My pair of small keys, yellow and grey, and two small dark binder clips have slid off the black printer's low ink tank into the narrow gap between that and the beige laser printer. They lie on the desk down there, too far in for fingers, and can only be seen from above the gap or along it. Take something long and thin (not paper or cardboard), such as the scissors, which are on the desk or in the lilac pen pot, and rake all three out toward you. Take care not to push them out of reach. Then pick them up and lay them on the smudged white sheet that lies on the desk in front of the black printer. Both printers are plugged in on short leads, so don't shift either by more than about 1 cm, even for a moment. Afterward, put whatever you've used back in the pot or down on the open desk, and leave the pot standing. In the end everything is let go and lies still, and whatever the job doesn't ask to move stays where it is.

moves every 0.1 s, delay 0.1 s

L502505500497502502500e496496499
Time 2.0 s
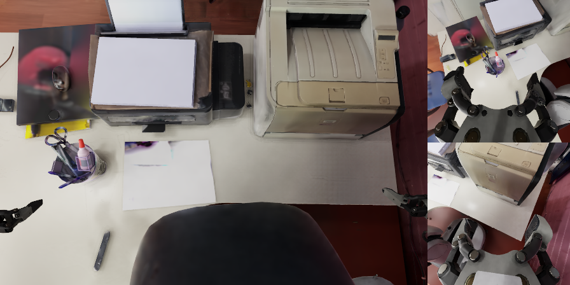C577 R605678267466559573592503540121e596677160 L386671261528558576594500466121e403674155

L509517499491506507500e485484495
L518534496482513513500e472467493
L527550488475519517500e461453496
L532561477471524519500e457445502
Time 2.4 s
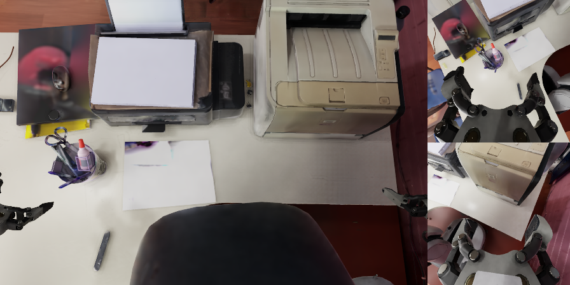C577 R605678267466559573592503540121e596677160 L390680260528574561589504454121e395666154

L534565464469528519500e458442512
L532562454470529516500e462446521
L528554450474526513500e469454525
L521541454479521509500e478466524
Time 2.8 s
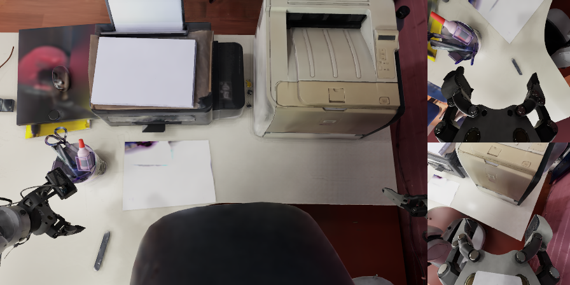C577 R605678267466559573592503540121e596677160 L402705246521597516565498424121e380645158

L514524467486514504500e487480517
L506509485494506501500e495492508
L502502496
hold
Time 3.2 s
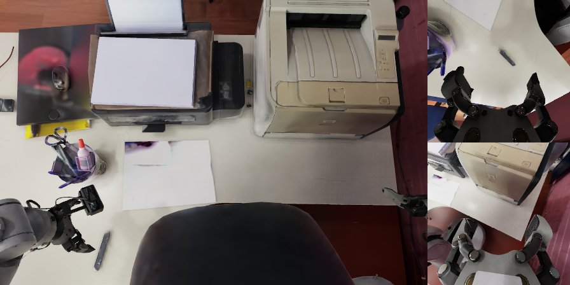C577 R605678267466559573592503540121e596677160 L407713235517599497553488416121e374637164

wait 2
L501501500500501501500e499499502
L501504500499503502500e497498506
L501509499498505504500e494496513
L499513500498507506500e491493519
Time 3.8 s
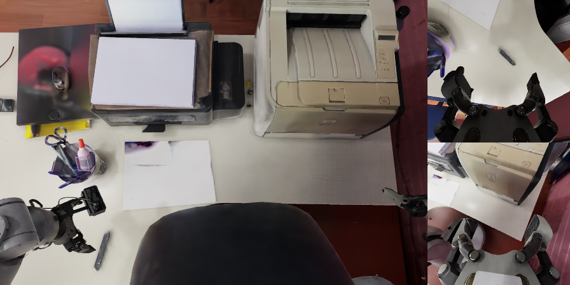C577 R605678267466559573592503540121e596677160 L407715235513599495550489414121e373636167

L499516499498510508500e490491525
L499519498498513510500e489490531
L500521497498516510500e489489538
L499522497498518511500e490488544
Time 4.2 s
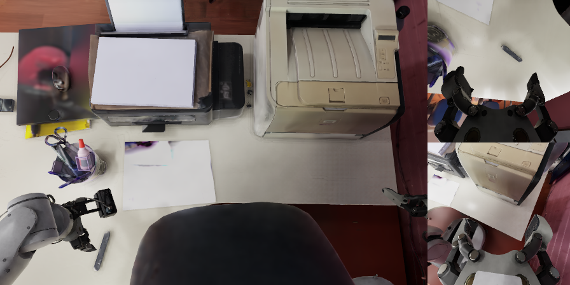C577 R605678267466559573592503540121e596677160 L406722236499600492536493407121e369632179

L498524496498520512500e493488549
L498524496499523512500e496488554
L497524497500526512500e501487557
L499523497500528511500e506488560
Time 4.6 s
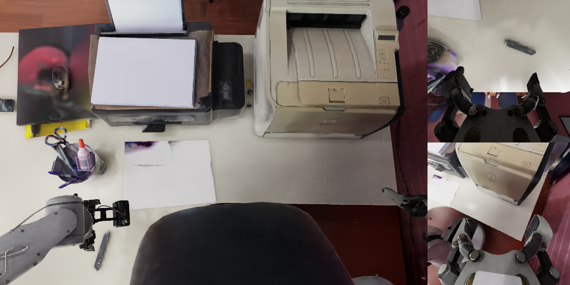C577 R605678267466559573592503540121e596677160 L405731236481598494510496401121e366627196

L498521497501530510500e512487562
L498519498502533508500e517489561
L500518496501535507500e523491560
L503516494500535505500e529494559
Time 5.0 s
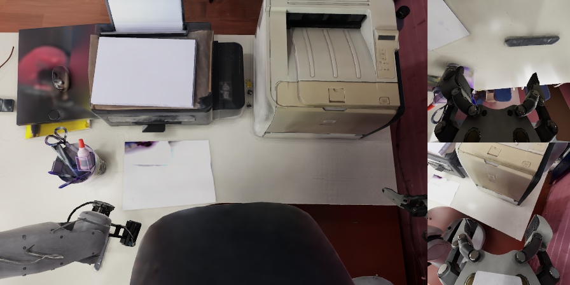C577 R605678267466559573592503540121e596677160 L405740237468594512460498408121e372623224

L505515491498536502500e534495556
L504513488496536501500e539496551
L503510485495536500500e542498547
L503508483494535499500e545500542
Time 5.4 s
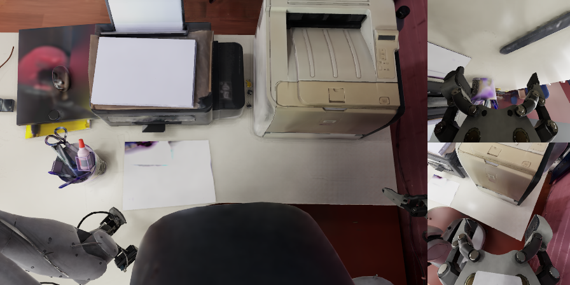C577 R605678267466559573592503540121e596677160 L408745234476594523424496436121e384621243

L501505480492534498500e547501537
L500503478491532498500e547502531
L496500478490529498500e546503526
L495498478489527498500e544503521
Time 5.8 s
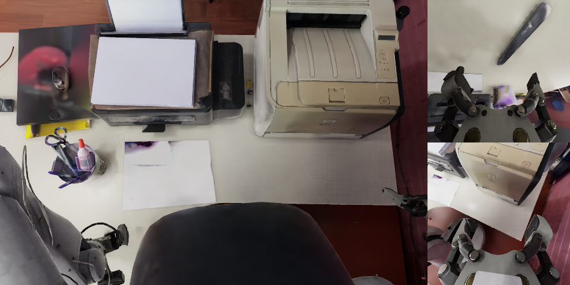C577 R605678267466559573592503540121e596677160 L411747225493598519401497484121e404621259

L492496480490525499500e540503516
L491495482491521499500e536504512
L491494485491517500500e531503509
L492494488493514500500e525502506
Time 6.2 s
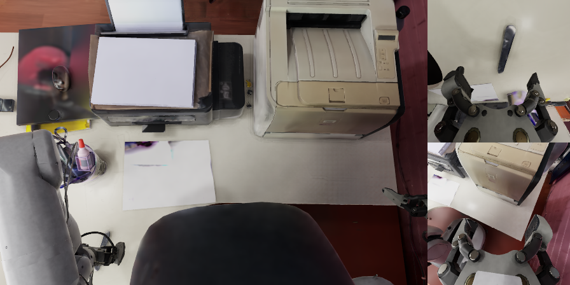C577 R605678267466559573592503540121e596677160 L409745218500600508401499512121e417622265

L494495492495510500500e518502504
L495497495497506500500e511502502
L498499498e504501501
hold
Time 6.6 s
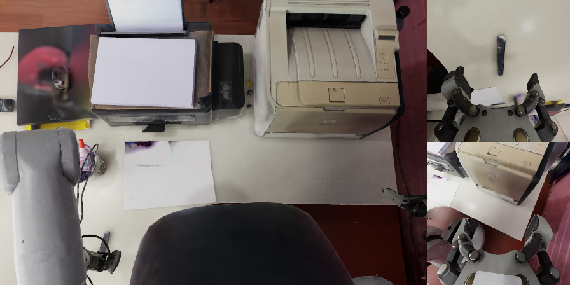C577 R605678267466559573592503540121e596677160 L407744215501600501403500525121e423623267

hold
hold
hold
L500505504500500500460
L500509508500500500460
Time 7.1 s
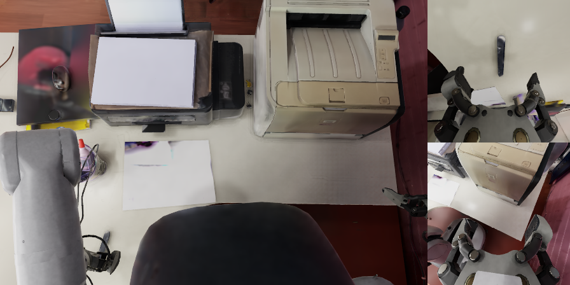C577 R605678267466559573592503540121e596677160 L407744215501600501403500525109e423623267

L501512510500500500460
L501512510500500500463e486497497
L502512509500500500475e482496496
L502511508501499499477
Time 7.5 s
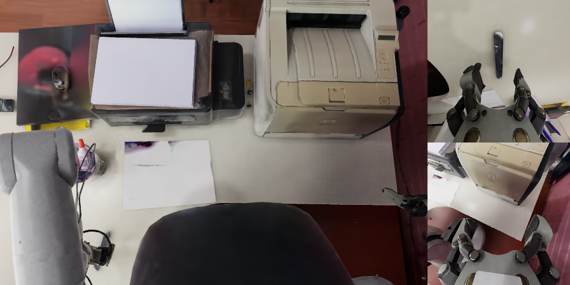C577 R605678267466559573592503540121e596677160 L407748218500600501403500526061e422624267

L502512505501500499486
L500507501500500500492
L500507499499499500490e484500496
L500509499500499500491e480501495
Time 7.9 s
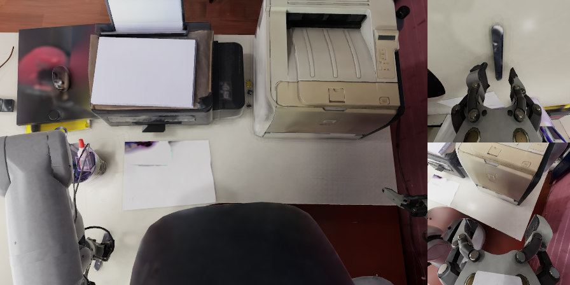C577 R605678267466559573592503540121e596677160 L407752220500600501404500526041e419625266

L502507502501499499494
L502503500500499499465
L501500500500499500466
L500500499500499500479
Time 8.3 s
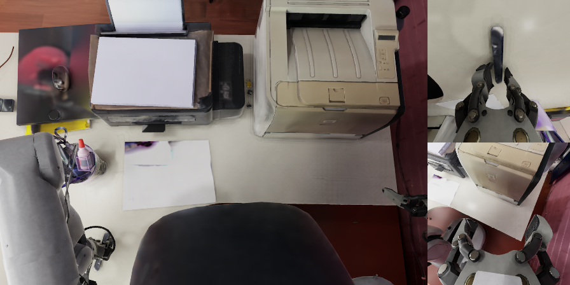C577 R605678267466559573592503540121e596677160 L407754220501600502403500526015e414626265

L500500499500499500485
L500500499500499500485
L501500499500500500485
L501494500
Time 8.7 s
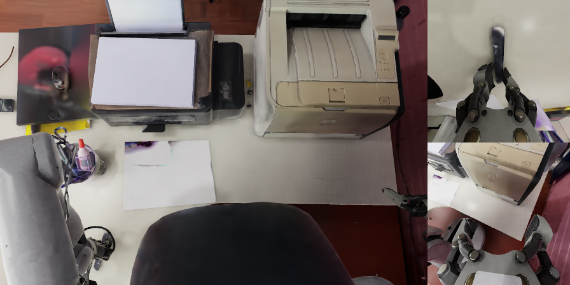C577 R605678267466559573592503540121e596677160 L407754220501600502403500525016e414625264

L500488500
L499485501e491480496
L499485501e490479495
L500484501
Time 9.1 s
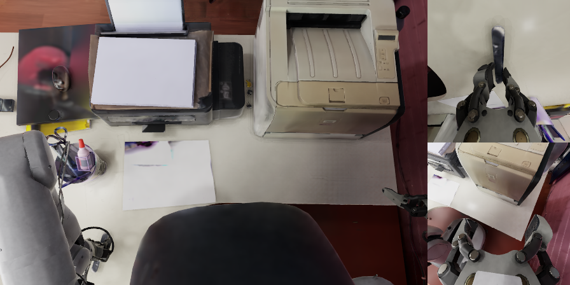C577 R605678267466559573592503540121e596677160 L407750220501600501403500526016e413621264

L500485501
L499492501
L499497501
hold
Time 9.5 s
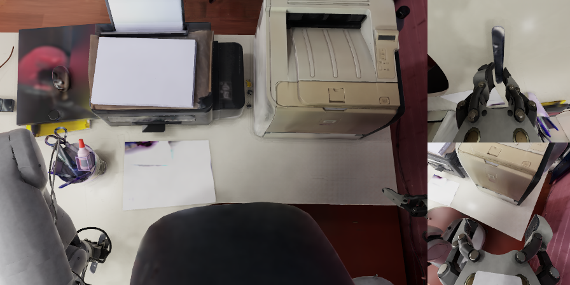C577 R605678267466559573592503540121e596677160 L407746220501600502403500525016e412616263

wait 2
L499500502500500500490e500499500
L499500504501497501490e497498499
L498501509504493501490e491497496
L499501513506489501490e485496494
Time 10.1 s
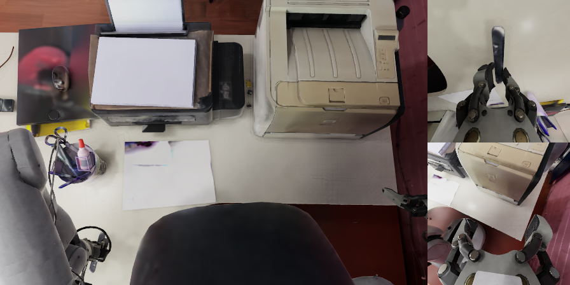C577 R605678267466559573592503540121e596677160 L406746221500600504402499521016e410615262

L497501517507486502490e481494491
L497501521508483502490e477493488
L495500523509480502490e473492485
L494499524510477502490e470493482
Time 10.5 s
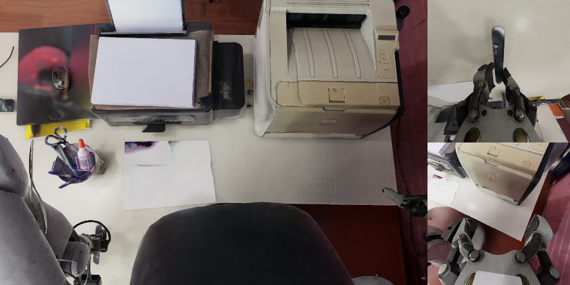C577 R605678267466559573592503540121e596677160 L404746229494599513400494496016e402613257

L492498524510474502490e468493479
L492496523510472502490e467494475
L491495522509470502490e466495471
L492495518508468500490e465497467
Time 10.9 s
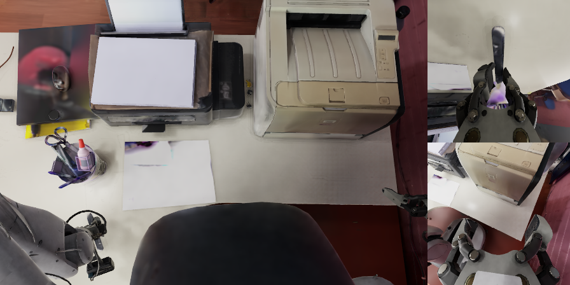C577 R605678267466559573592503540121e596677160 L399744236482596520410492457016e390611247

L494495516508467499490e465500464
L496494512506465498490e467503461
L500494509505464496490e469506458
L505494507504464494490e471509456
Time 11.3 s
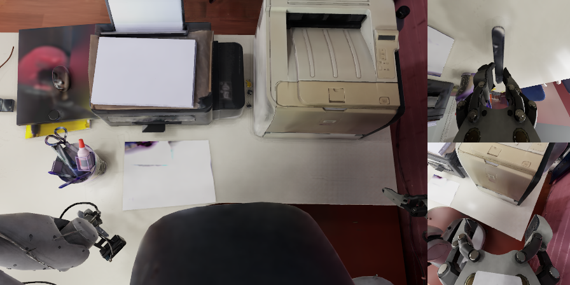C577 R605678267466559573592503540121e596677160 L397742240474595517437497422016e379611234

L511494504502464492490e474513454
L517493505500465489490e477517452
L524492506499466486490e481520452
L530490507499467484490e485524453
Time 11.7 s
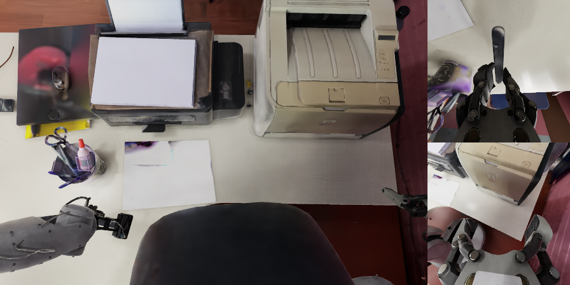C577 R605678267466559573592503540121e596677160 L404739240483599503490502401016e369618213

L535487509499469482490e489527453
L540483512498471479490e493530455
L542478515498474477490e498532457
L543473516498475475490e501535456
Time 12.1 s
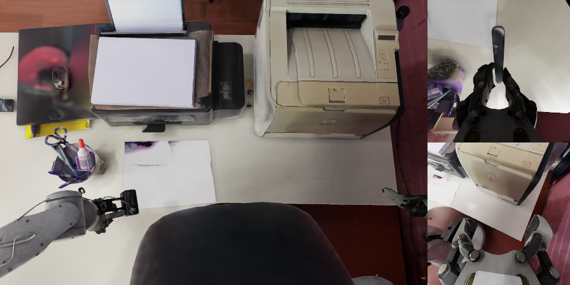C577 R605678267466559573592503540121e596677160 L417734243507600499526497403016e366628198

L549466522499477472490e505538461
L543462524500481473490e509537467
L537459524501483474490e511535471
L533456523501485475490e514534475
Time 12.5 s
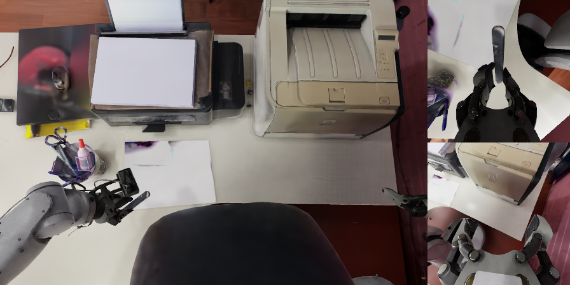C577 R605678267466559573592503540121e596677160 L436720250544590504549480415015e369641183

L528455522502488476490e515533478
L524454521504490476490e516531482
L519456519504491478490e516528484
L514459516503493480490e516525488
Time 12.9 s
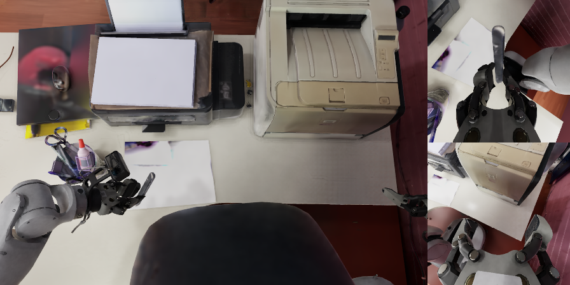C577 R605678267466559573592503540121e596677160 L449700259573566518552463423015e375655174

L510462513504494483490e515522491
L506467511504495486490e513518492
L504473508503497488490e511515495
L502481506502498492490e508511497
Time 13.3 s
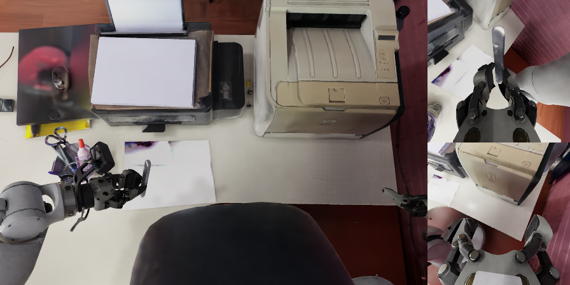C577 R605678267466559573592503540121e596677160 L452687263583549525549457424015e380662171

L500489504501498495490e505507498
L500495502e503503498
hold
hold
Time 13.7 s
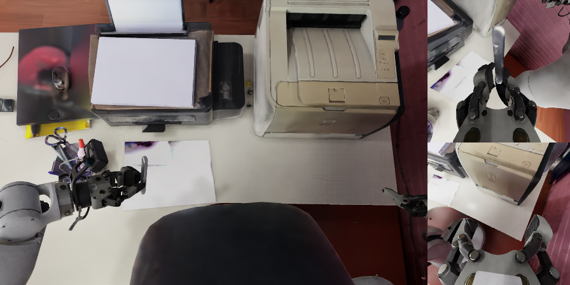C577 R605678267466559573592503540121e596677160 L453683264586544527547455424015e382664170

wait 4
R499500501e500501501
R496501504501499502500e500503503
R491501507502498505500e500505506
R486501512503497507500e499508509
R481501516504495509500e499511512
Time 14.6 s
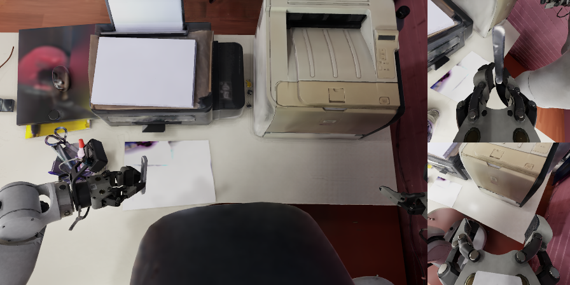C577 R603679269462556574591506542121e596679162 L452683264586544527547455424015e382665170

R477500519505494511500e499513515
R472498522506493512500e498515518
R467496525507492514500e498516522
R462494527507490515500e498517525
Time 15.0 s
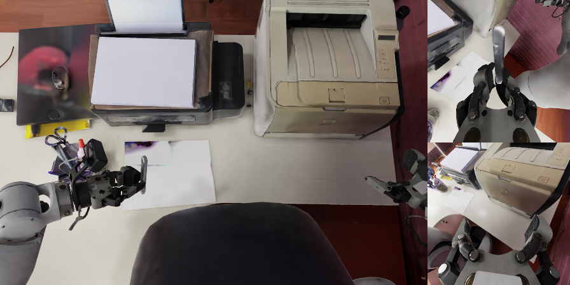C577 R590678277445542573583519552121e595684170 L452683264586544527547455424015e382665170

R458492527507489516500e498517528
R454488528507488516500e497516531
R450485528507486517500e497516534
R446482527507485517500e497515537
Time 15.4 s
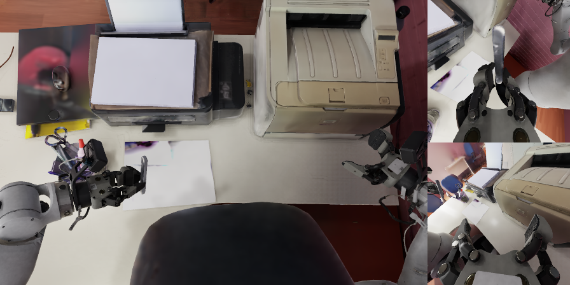C577 R572674288426521564567532567121e593691181 L452683264586544527547455424015e382665170

R442479525506484516500e497513539
R439475522506483515500e496510541
R437473518506482514500e496508543
R436472514505481513500e496505545
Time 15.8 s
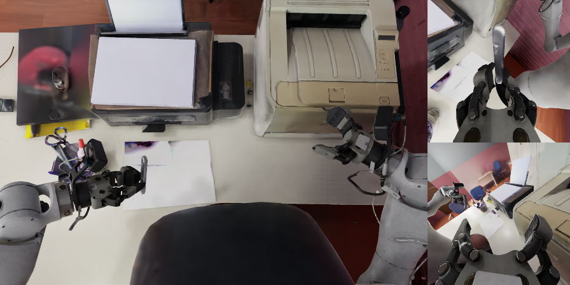C577 R547665296411499545541539582121e591695197 L452683264586544527547455424015e382665170

R434472509504480512500e496502546
R434472504503479510500e496499546
R434474500503479508500e496496547
R435476496502480505500e496492546
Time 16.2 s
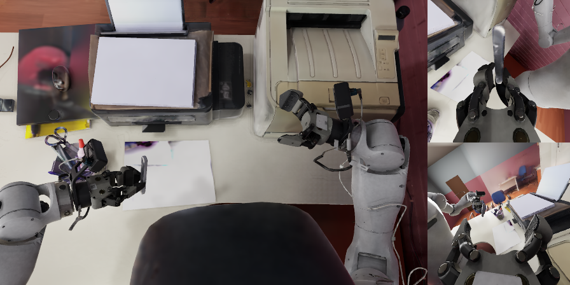C577 R524656297403485521513540591121e589695213 L452683264586544527547455424015e382665170

R437479491501480503500e496489544
R440483487501481501500e496486543
R443488485501482499500e496484541
R446493483500483497500e496481540
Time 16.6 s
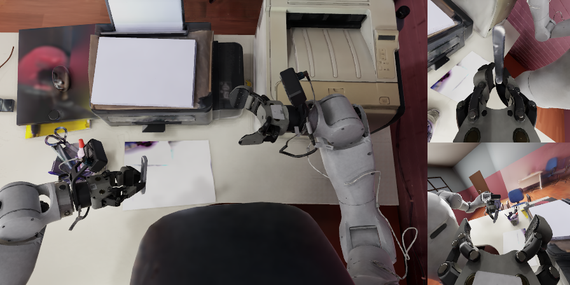C577 R499649292402481494487540591121e587691230 L452683264586544527547455424015e382665170

R450498482500484495500e497479537
R456504482500485494500e497477535
R461509483500487492500e497476532
R466513485500489491500e498476529
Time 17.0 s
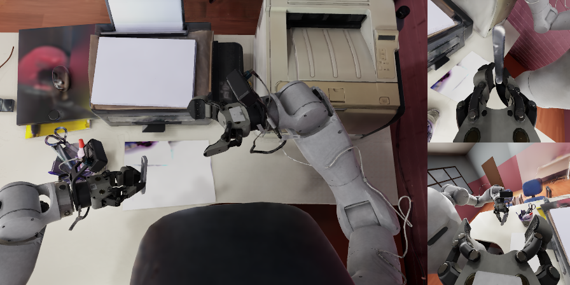C577 R480649284405487473470542586121e585683244 L452683264586544527547455424015e382665170

R471515487500491491500e498476526
R475518489500492490500e498476523
R480520491500494490500e499476521
R485520494500495490500e499477518
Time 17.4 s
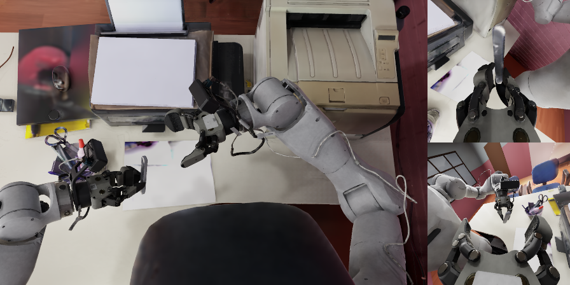C577 R469656278408499461465546581121e584673254 L452683264586544527547455424015e382665170

R490521497500496490500e499478515
R493519500500497491500e499480513
R495517501501498492500e499483511
R496515501501499493500e500485508
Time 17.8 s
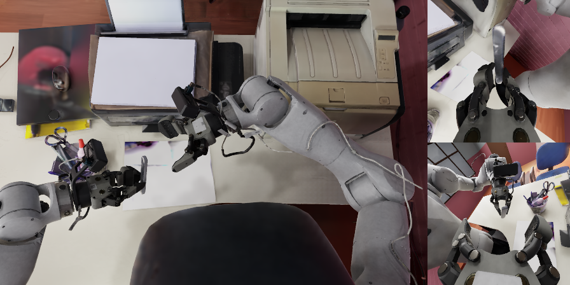C577 R465665277411512456468551580121e584665260 L452683264586544527547455424015e382665170

R498512501501500495500e500488506
R499508502500500496500e500491504
R500505502e500495503
R500502502e500498501
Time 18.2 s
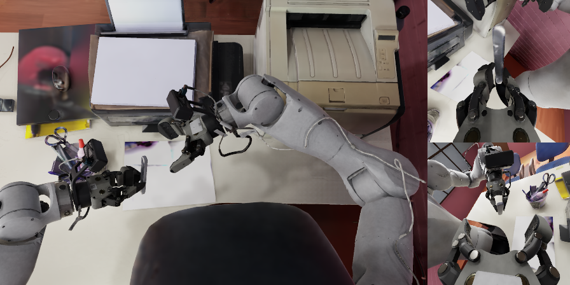C577 R465668277412518456470552580121e584661262 L452683264586544527547455424015e382665170

hold
hold
hold
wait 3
R496501498500500500460
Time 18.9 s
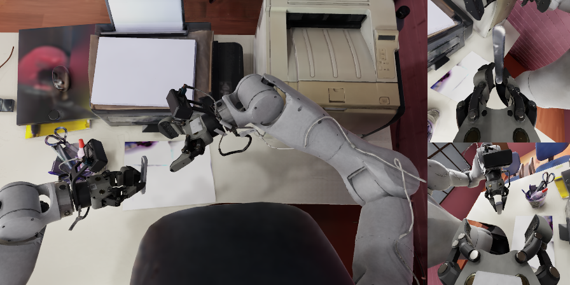C577 R464669278412518456470552580121e583661262 L452683264586544527547455424015e382665170

R493502496500500500460
R491502495500500500460
R492502495500500500460
R492502495500499500460
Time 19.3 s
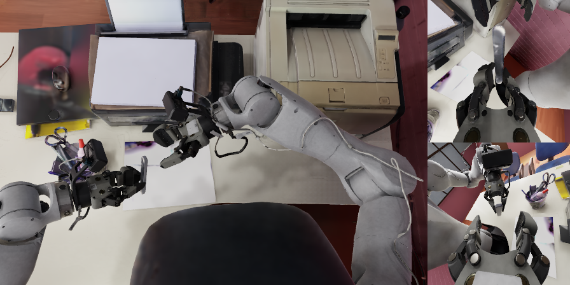C577 R462669277412518456470552580070e582661263 L452683264586544527547455424015e382665170

R493502496500499500472
R494502497500500500488
R495502497
R495502497
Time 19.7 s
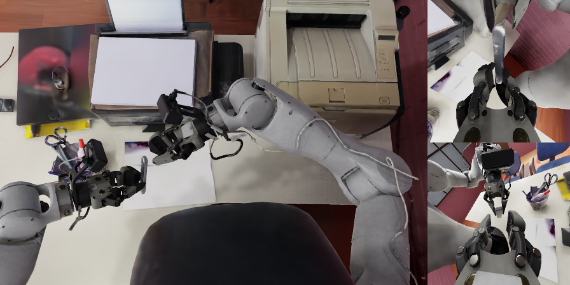C577 R459670275412518456470552580035e580662263 L452683264586544527547455424015e382665170

R495501497
R496501498
R496501498
R496501498
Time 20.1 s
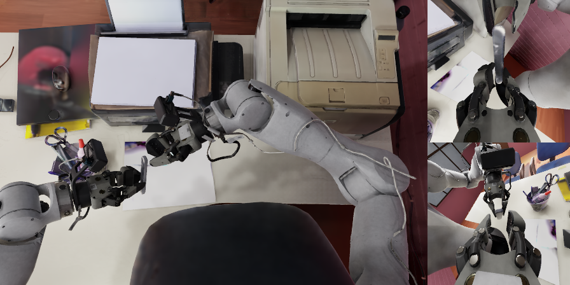C577 R458670274412518455470552580035e579663263 L452683264586544527547455424015e382665170

R496501497e496506498
R496502497e496507498
R496501497
R496501498
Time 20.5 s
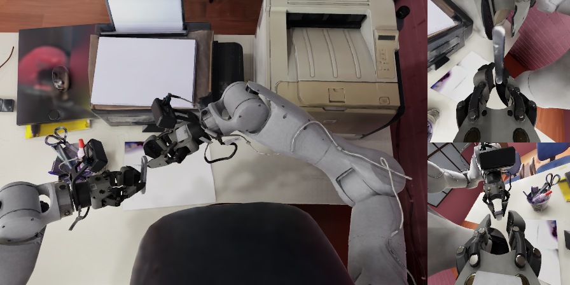C577 R456670273412518455470552580035e578664263 L452683264586544527547455424015e382665170

R496500498
R496500498
R497501499
R498501499500500500465
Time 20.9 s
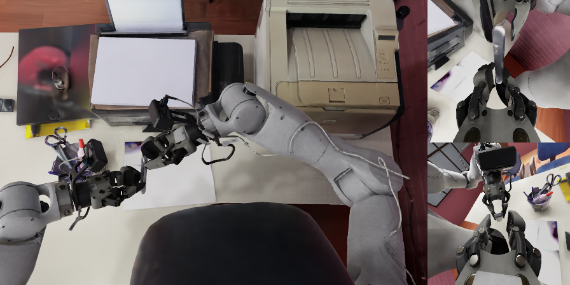C577 R455670273412518455470552580035e577664263 L452683264586544527547455424015e382665170

R499501499500500500465
R499501500500500500479
R499501500500500500485
R500500500500500500485
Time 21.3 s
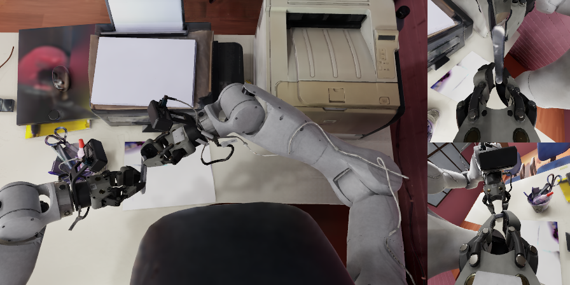C577 R455670272412518455470552580016e577664263 L452683264586544527547455424015e382665170

R500500500500500500485
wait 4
L500500500500500500540
L500500500500500500540
L500500500500500500534
L500500500500500500515
hold
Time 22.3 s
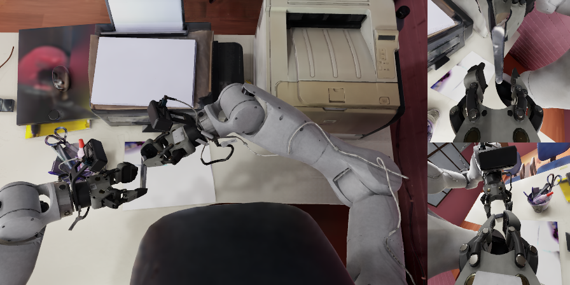C577 R455671272412518455470552580016e577664263 L452683264586544527547455424055e382665170

hold
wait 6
L492493507502500501500e496497505
L472470526508500503500e486490519
L451439545515500504500e477479534
